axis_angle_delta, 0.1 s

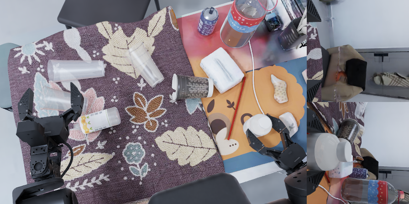R 217 -338 68, 92 36 -17, 37 -93 0, 71. L 480 234 265, 95 -15 -26, -16 -99 0, 108. Camera 159 40 1030, 23 -7 -97, -30 -95 0

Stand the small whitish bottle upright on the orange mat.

right position: -0.1 0.1 -0.2; rotation: 0.10 0.45 0.89 0.2; gripper: 6.5
